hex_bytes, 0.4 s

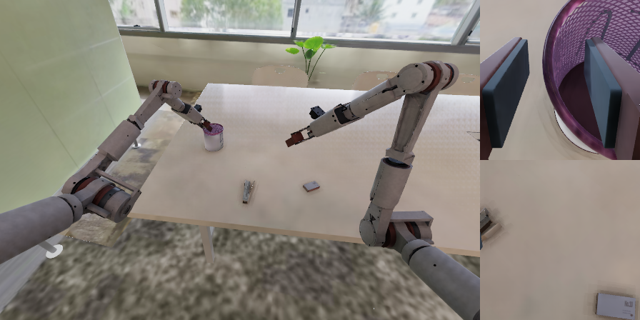R 176 353 519, -33 76 56, 86 0 50, 78. L -150 483 807, 34 77 54, 84 0 -54, 30. Base. Head 0 40. Camera 569, 0 64 77, 100 0 0

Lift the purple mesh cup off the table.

8008008008008008000008107EF7FA7F87EF81CFFF800800800800800
